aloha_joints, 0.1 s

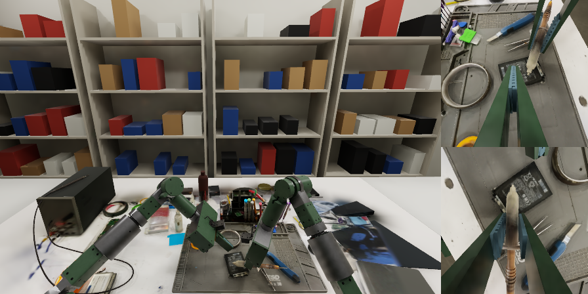R joints 153 -94 -110 -70 33 118 -34, 627 -94 49, 10 26 -96, 92 -38 -1, 17. L joints -141 -99 126 -67 -57 85 48, 675 -28 62, -5 -68 -73, -100 7 0, 0. Torso joints 560. Base. Camera 123 -2 594, 95 0 -32, -1 -100 0
[-2.456, -1.734, 2.201, -1.175, -0.996, 1.488, 0.831, 0.00, 2.668, -1.633, -1.915, -1.228, 0.577, 2.053, -0.599, 0.20, 0.560, 0.000, 0.000, 0.000]

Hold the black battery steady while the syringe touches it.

[-2.454, -1.737, 2.203, -1.163, -0.993, 1.478, 0.840, 0.00, 2.669, -1.633, -1.917, -1.228, 0.572, 2.054, -0.595, 0.00, 0.560, 0.000, 0.000, -0.001]
